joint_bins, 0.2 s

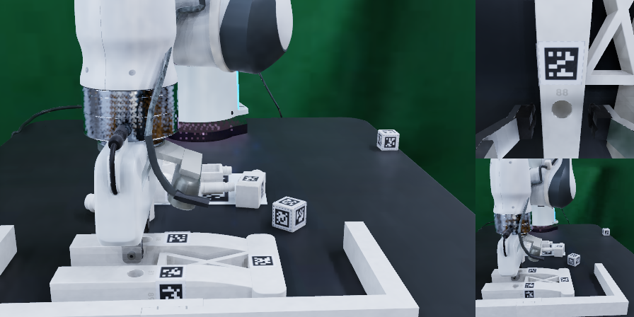R joints 8 36 -14 -124 22 159 114, 536 -77 35, -1 0 -100, 100 -6 -1, 42. Camera 1068 -26 277, -95 9 -29, 9 100 0

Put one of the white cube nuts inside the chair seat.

133 111 123 119 121 120 127 137
